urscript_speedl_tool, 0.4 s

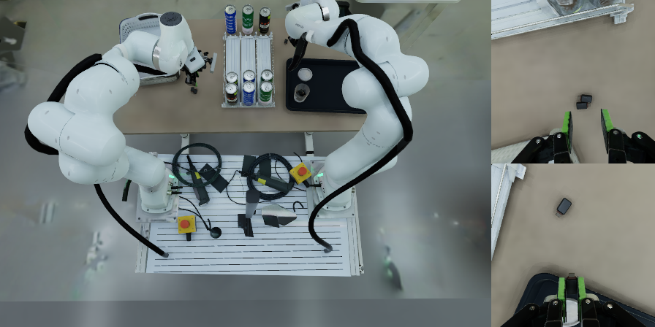R 247 1075 823, 0 100 -1, 91 0 41, 14. L -217 1050 638, 3 100 -1, -12 -1 -99, 40. Camera 1151, 0 97 24, 100 0 0

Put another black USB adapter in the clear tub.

speedl(in_tool([-0.128, -0.056, -0.045, 0.00, 0.00, 0.00]), a=5) # right
rq_move(255) # right
speedl(in_tool([-0.050, 0.002, 0.048, 0.00, -0.05, 0.19]), a=5) # left
rq_move(137) # left
